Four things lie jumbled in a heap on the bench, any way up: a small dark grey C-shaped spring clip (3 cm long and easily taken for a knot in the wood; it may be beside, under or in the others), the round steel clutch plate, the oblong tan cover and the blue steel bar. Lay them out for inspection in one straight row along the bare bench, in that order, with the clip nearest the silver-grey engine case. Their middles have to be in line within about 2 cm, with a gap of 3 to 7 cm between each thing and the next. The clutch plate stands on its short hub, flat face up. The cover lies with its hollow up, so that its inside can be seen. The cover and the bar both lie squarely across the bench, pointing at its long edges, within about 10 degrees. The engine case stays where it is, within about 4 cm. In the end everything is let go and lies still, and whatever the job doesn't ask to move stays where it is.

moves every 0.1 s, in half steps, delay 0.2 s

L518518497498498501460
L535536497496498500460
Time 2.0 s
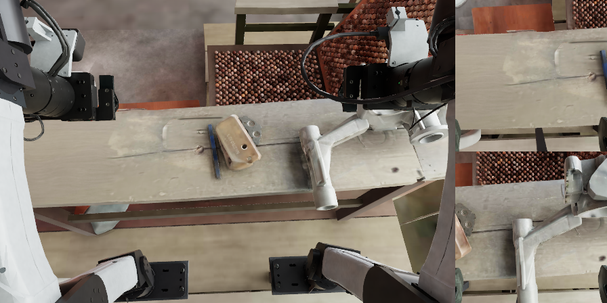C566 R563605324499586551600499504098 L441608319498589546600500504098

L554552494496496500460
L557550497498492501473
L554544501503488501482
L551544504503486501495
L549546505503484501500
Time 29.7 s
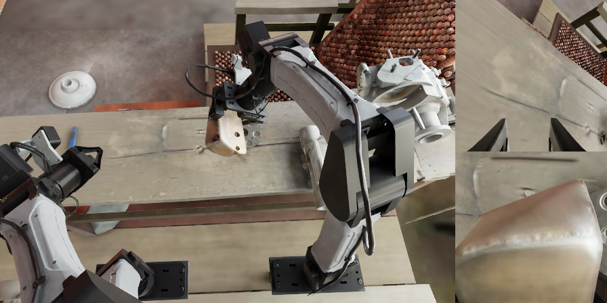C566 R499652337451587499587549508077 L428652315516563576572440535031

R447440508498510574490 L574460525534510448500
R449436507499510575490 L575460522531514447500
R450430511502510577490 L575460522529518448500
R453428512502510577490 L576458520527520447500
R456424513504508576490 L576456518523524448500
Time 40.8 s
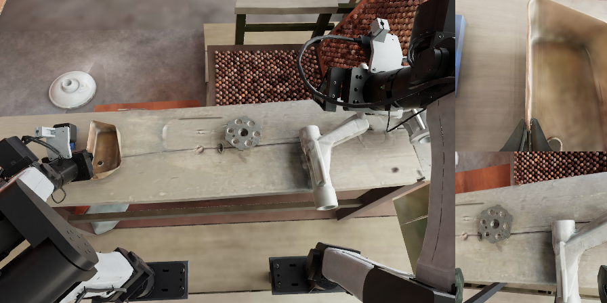C566 R554613327477585548597523506097 L414673323509574567598482507004

R527486475500504483500 L507516495500502494497
R523490476499504486500 L509512495499502492497
R520492475499504487500 L509510495499502492497
R518490476499504487500 L510510494498500490497
R512492476501504491500 L512510493498500490497
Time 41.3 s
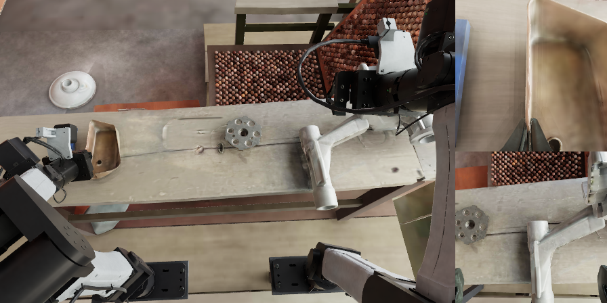C566 R559611326490585551600508505097 L413674324507573568599484507004

R513492478500504494500 L512508493498500490497
R514492480502504493500 L511506496498500490497
R510494481 L510502498499502492497
R506496483 L510500498500502494497
R502498484 L506498500
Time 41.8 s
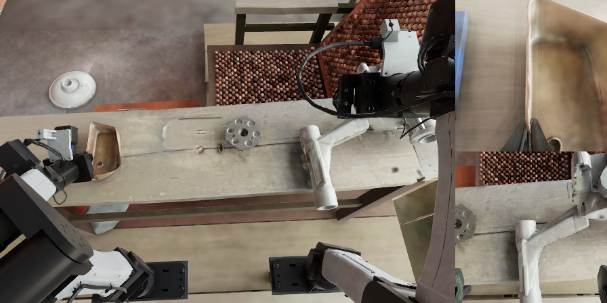C566 R562610324497585553600501504097 L413676323508574567598482507004

R501500487
R501500487
R501500487
R499500487 L496498501
R498502490 L496498501
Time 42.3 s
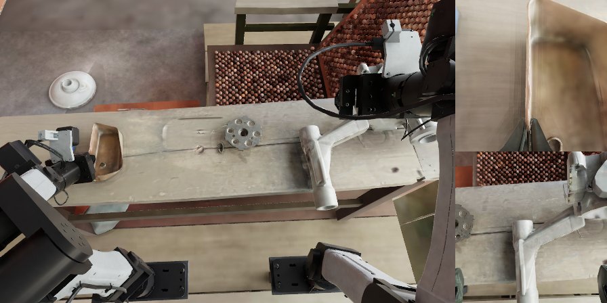C566 R563609324498585553600500504097 L415676322511574567598480506004

R497506493 L497496503
R498506494 L497498503
R499506496 L497496503
R497504497 L499498503
R497504499 L499498503
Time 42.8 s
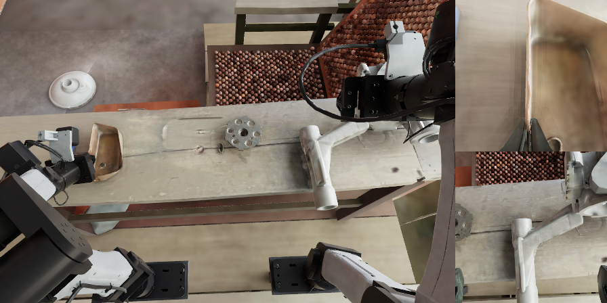C566 R563609323499585553600500503097 L415676322511574567598480506004

L499498503
L497498503
L499498503
L499498503
L499498503
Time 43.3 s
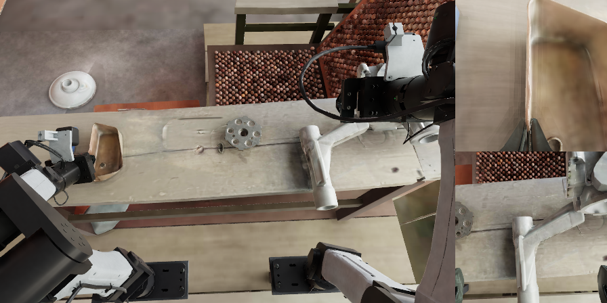C566 R563609322498585553600500503097 L415676322511574567598480506004

R489510500503494492460 L499498503501500502525
R480520499507488484460 L499498503501500502525
R468534502513480473460 L497490493500498500518
R462534508520474464477 L498484477
R463534514525472458487 L498474468
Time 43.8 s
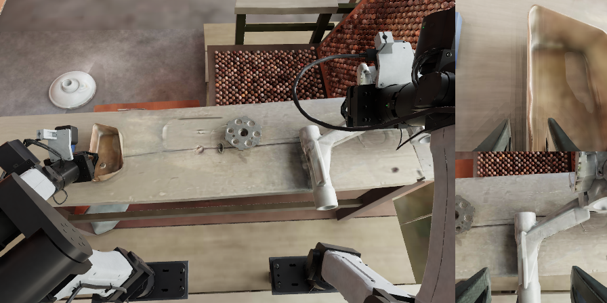C566 R560613320498586552600499507054 L414675323511573568598480506027

R467530521529472454500 L497468460
R473526525530476456500 L501454452
R476522526530478456500 L506446444493504498500
R486508529529484465500 L510452449492504497500
R481510529529484463500 L515452462492506495500
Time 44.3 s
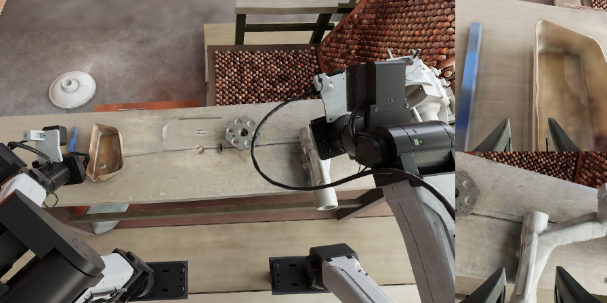C566 R549625318502581558593477529036 L411667319508571570598481508027

R476514526530480462500 L523454472491506493500
R464524523531476458500 L523460476491504493500
R463526521533476457500 L519466478492502495500
R462520523535476457500 L517488478491502493500
R463518525537476458500 L516504481491500493500
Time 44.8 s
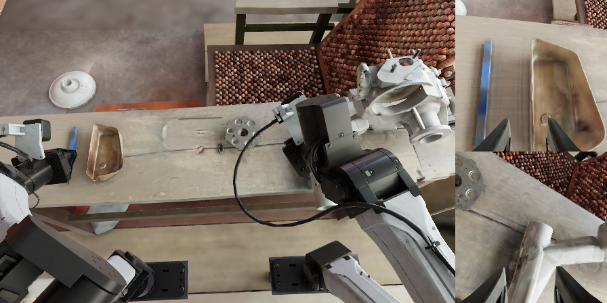C566 R541635318507574567579455542036 L411654316508571570598483506027

R461514526538476460500 L514512482492500495500
R458514525538476460500 L511512483494500496500
R456512524538476460500 L509510486494500496500
R453514523536476460500 L509510486494500496500
R452516521536476460500 L510510487
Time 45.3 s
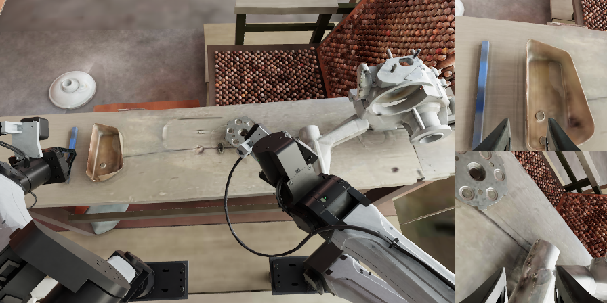C566 R531646317507562578553431550036 L412653315509572569598481507027

R450514521535474463500 L507508491
R448514520536474465500 L503506492
R445512519536474467500 L502508495
R444518517537474468500 L502508495
R449516518535478474500 L501506497
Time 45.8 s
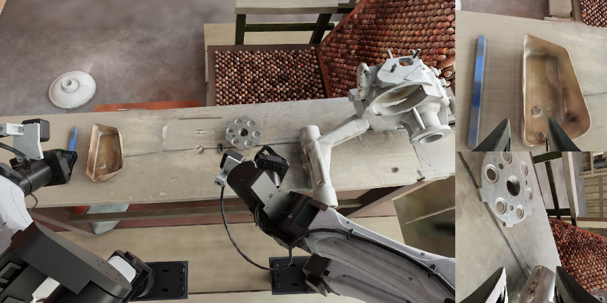C566 R522657317504551586521416549036 L412653314510573568598480507027

R460504518532484483500 L499504498
R467494519528492494500
R475490518524496501500
R482496514519500504500
R488500509517500504500
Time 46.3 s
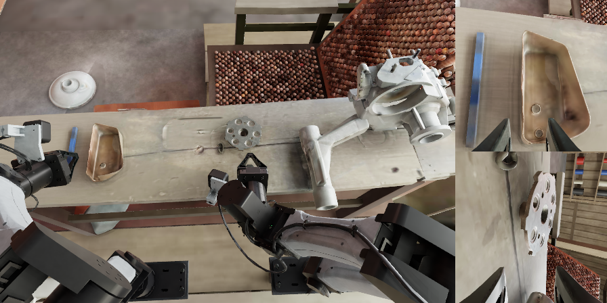C566 R515667318499542591497409542036 L413654314511573568598479507027

R490496508515502505500
R492492507512502504500
R494492507512502504500
R496496506511504502500
R500504504509504501500
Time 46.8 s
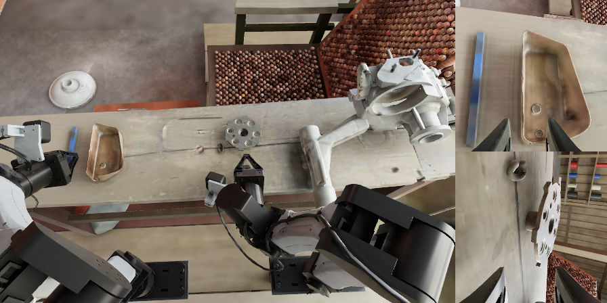C566 R514671319497539592497408539036 L413654314511573568598479507027

R500502504509504501500
R500494504510504503500
R500490504510504503500
R500488504507504502500
R501490504506504500500
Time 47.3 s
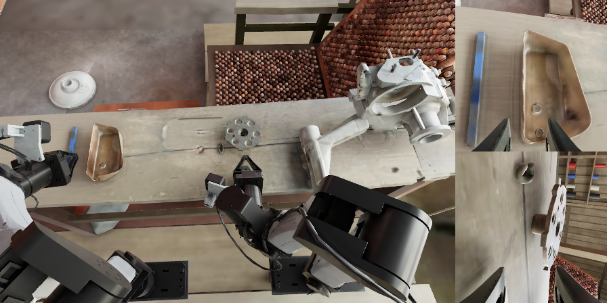C566 R513673319496538592497407538036 L413654313511573567598480507027

R501490504506504500500
R501490504506504500500
R501492502506504500500
R501496502
hold
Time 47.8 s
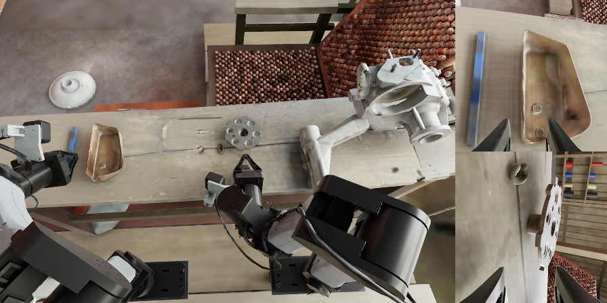C566 R513672319497536593499407536036 L413654313511573567598480507027

hold
hold
hold
hold
hold
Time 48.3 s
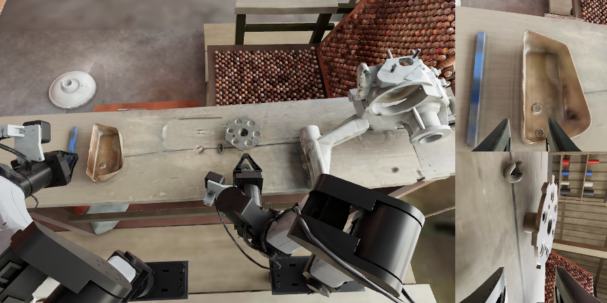C566 R513671320498534594499406534036 L413654313511573567598480507027

R499500509499498503500
R500498517500498506500
R501498525502496510500
R499498530502494512500
R494496530502492512500
R491494527502492512500
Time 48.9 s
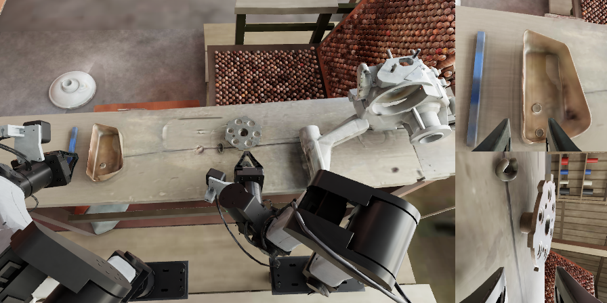C566 R514671322498534594501406534036 L413654313511573567598479507027

R489494528504492509500
R487496528503492507500
R485496523502494506500
R483492524503494507500
R485492521500494506500
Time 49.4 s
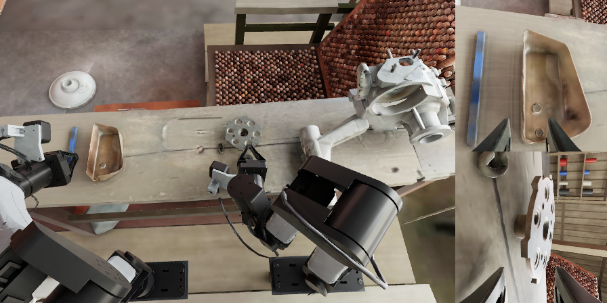C566 R515672327497533594503406533036 L413654313511573567598479507027

R490496523500494504500
R490498523500494504500
R489502521
R488502520
R489498515
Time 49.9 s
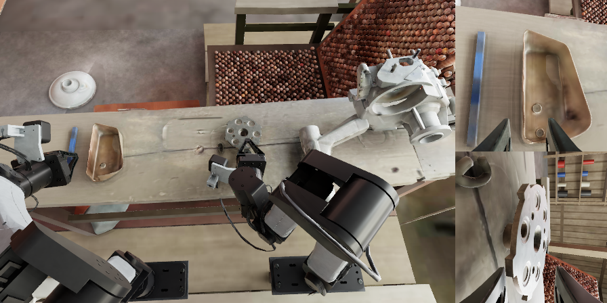C566 R514671331495532595505405532036 L413654314511573567598480507027

R491496510
R491496505
R491496505
R493498505
R493498505
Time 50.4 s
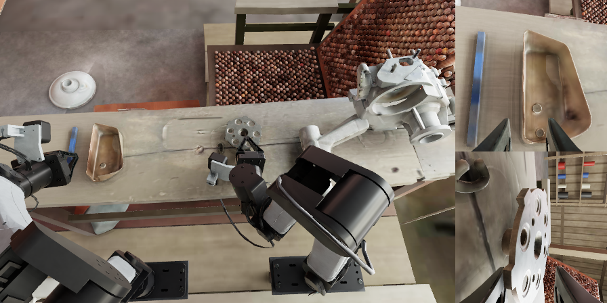C566 R514672332495532595504405532036 L413654314511573567598480507027

R495498504
R495498504
R497498503
hold
hold
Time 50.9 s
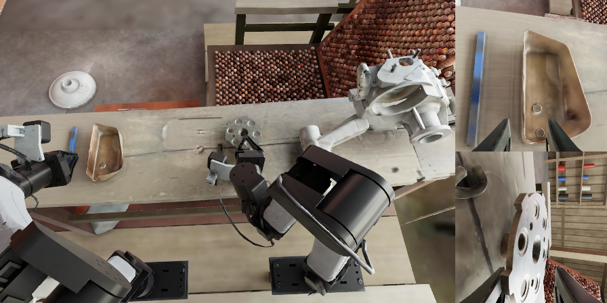C566 R513672333493532594505406532036 L413654314511573567598480507027

hold
hold
R502500499499502498464
R502500499499502498464
R502500499500502500485
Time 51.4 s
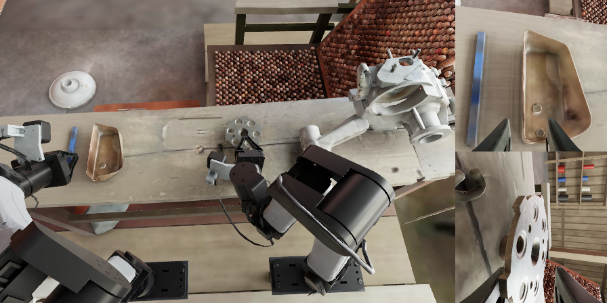C566 R513671333492532594505406532026 L413654314511573567598480507027

R503514492494500496500
R505514492494500496495
R506514493494500496495
R506490493494500496495
R506466493496500495495
R504446494
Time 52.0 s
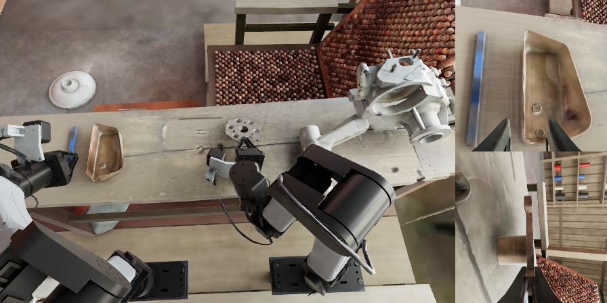C566 R513670334493530595507405530005 L413654314511573567598480507027

R502426499
R496426506507502506495
R490430513507502508495
R487444516510502509495
R485450517511502511495
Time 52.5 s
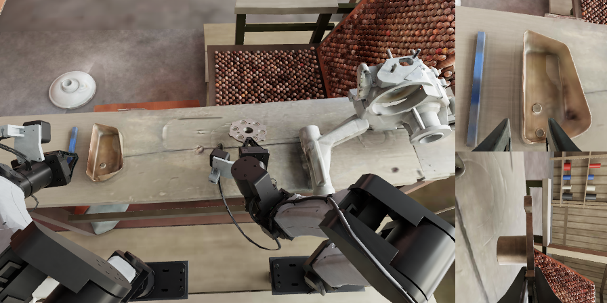C566 R515664331495537593501407537005 L413654314511573567598480507027

R486450518514502514495
R483444522517502517495
R479438523521502520495
R478434526521502522495
R481438522521502520495
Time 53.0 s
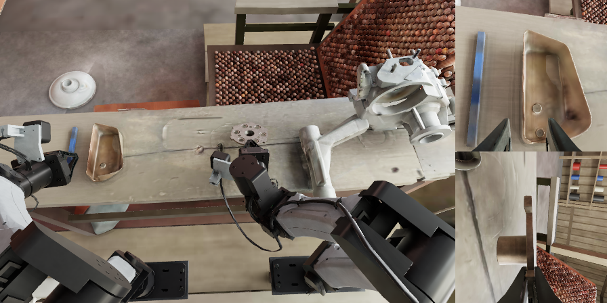C566 R516666330496541591496409541005 L413654314511573567598480507027

R486450518517502517495
R492466512513502512495
R498482507509502507495
R500490504506502504495
hold
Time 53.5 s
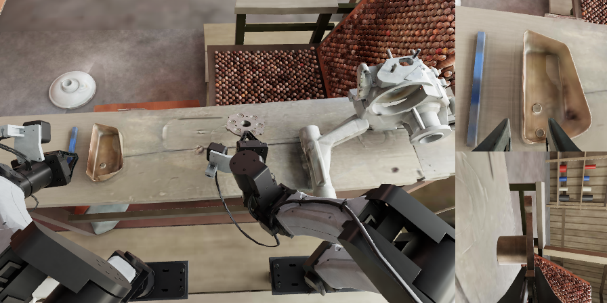C566 R513659333493534594504406534005 L413654314511573567598480507027

R502504499
R504508499
R504510499
R504510499
R501510497
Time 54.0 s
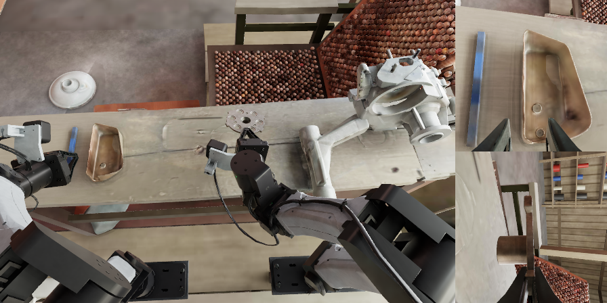C566 R513657333493530595507405531005 L413654314511573567598480507027

R501508497
R501508497
R501506497
R501506497
R501504497
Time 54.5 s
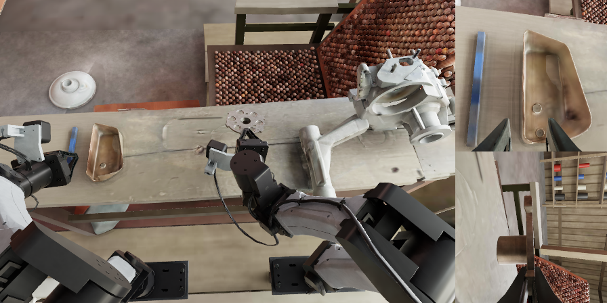C566 R513657333493531595506405532005 L413654314511573567598480507027

R503504497
R476504494499492498495
R451506491501484497495
R422506487504476499495
R404498490507470502495
R397484495510470505495
R392474497514468508495
R388474494514466508495
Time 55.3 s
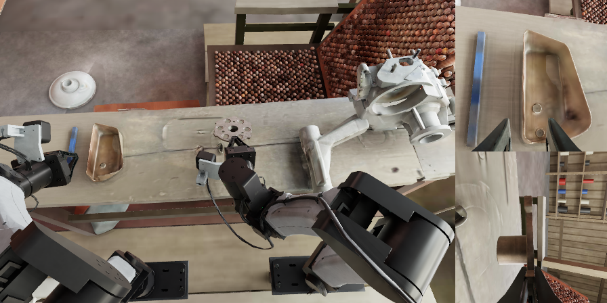C566 R504662330485534593498406534005 L413654314511573567598480507027

R388478492512466508495
R389480489511464506495
R386478488511464506495
R388480488511464506495
R390488487509464507495
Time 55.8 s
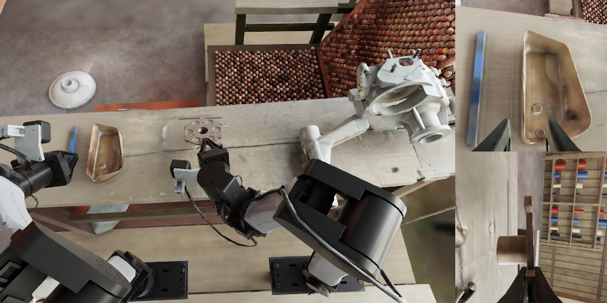C566 R486663329468530590493405529005 L413654314511573567598480507027

R398494486509466507495
R409496486508468505495
R429490489508474505495
R447494491507480508495
R459498494507486508495
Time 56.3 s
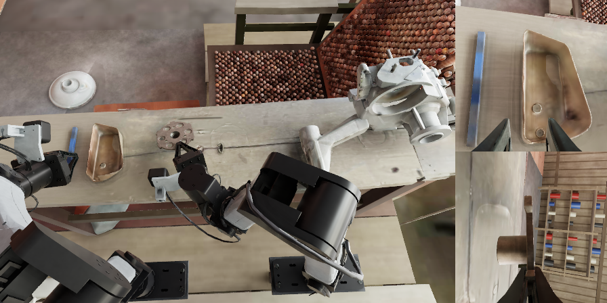C566 R470666327453528584488404525005 L413654314511573567598480507027

R466506494505488509495
R467504493505488507495
R467496493505488509495
R470488494505490509495
R472492494505490507495
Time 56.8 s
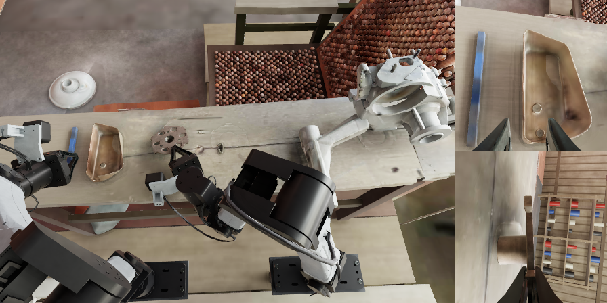C566 R467670326450527582487404524005 L413654314511573567598480507027

R476498494505490507495
R476504494504492505495
R478504493501492504495
R480504493501492502495
R484502491500492500495
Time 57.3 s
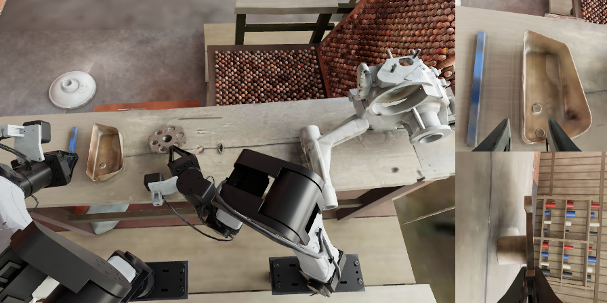C566 R466671327449524582490403522005 L413654314511573567598480507027

R484502491500492500495
R484502491500492500495
R484504491500492500495
R484502491500492500495
R488502492500494500495
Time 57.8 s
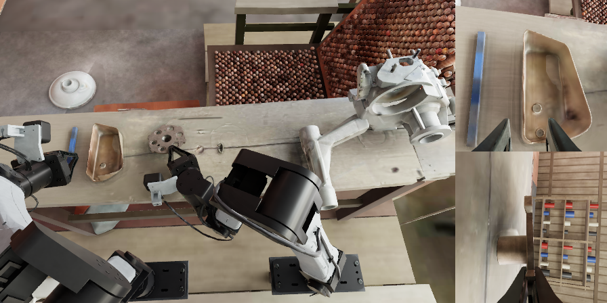C566 R465671327448523582490403521005 L413654314511573567598480507027

R492502495
R497502497
hold
hold
hold
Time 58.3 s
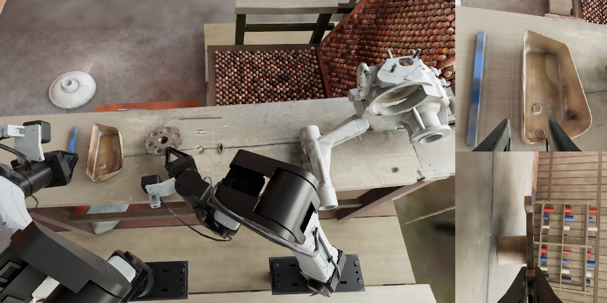C566 R463671326446523581490403521005 L413654314511573567598480507027

R501502502499500498523 L500500500500500500511
R503502501499500498523 L500500500500500500511
R503504501499500498518 L500500500500500500506
R506508500
R506508500
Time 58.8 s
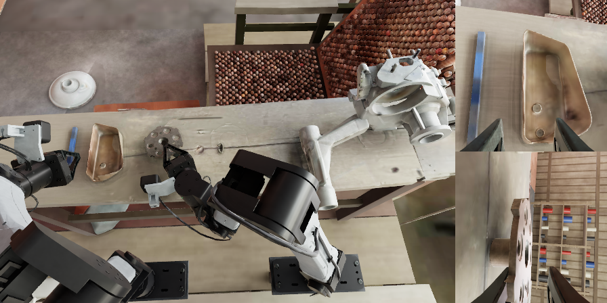C566 R463670326445522581491403520027 L413654314511573567598480507037

R506508500
R506508500
R513506489
R519504478
R529502463
R528488457
R537456458502502506500
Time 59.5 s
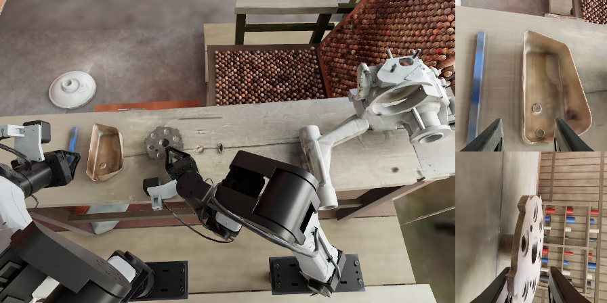C566 R465672324445525580488403522028 L413654314511573567598480507037

R544434464503504507500
R543424473503506507500
R544424485497510510500
R549438494490514506500
R558444501484516504500
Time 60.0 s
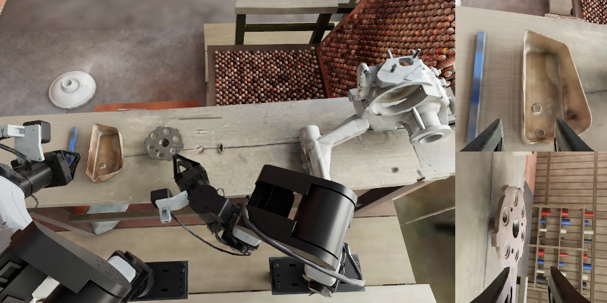C566 R471662316443521580491402519028 L413654314511573567598480507037

R546472503487514499500
R560494505479520502500
R573510506469528503500
R591498508465536514500
R593482509466542522500
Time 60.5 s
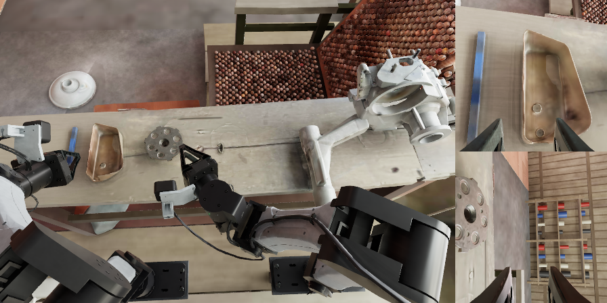C566 R478648315446520582500403523028 L413654314511573567598480507037

R596490510463542521500 L530504506492500501500
R596500510460542520500 L558508512486500503500
R585496510464540518500 L583512515480500503500
R573492506468536517500 L589512515478496504500
R564496505471532513500 L580514512474490504500
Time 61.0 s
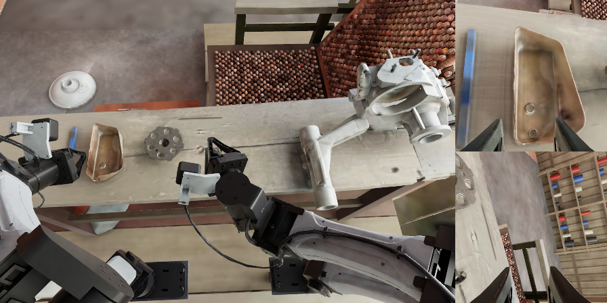C566 R493641317460527588522410538028 L418655315512576564598481505037

R553502503476524509500 L553516503477486502500
R553496503478524511500 L552518501477484502500
R554490501479524512500 L558518501475484503500
R556480502479526517500 L576518503474488504500
R545482500484522515500 L556514500478488504500
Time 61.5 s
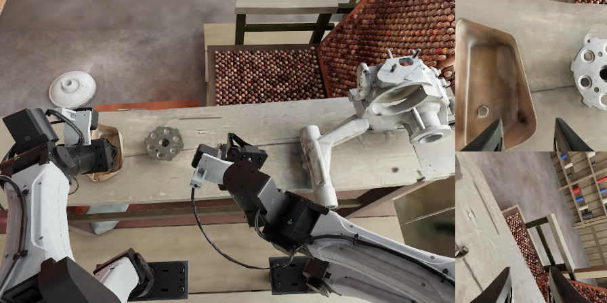C566 R503639318471537588536419545028 L434656319511583554599484505037

R545484500482520514500 L548510501479484506500
R547488499480520514500 L552510508479484506500
R554480501479524517500 L570508514477486507500
R542480497482520515500 L552502512482488505500
R541484495482518515500 L547502512481484507500
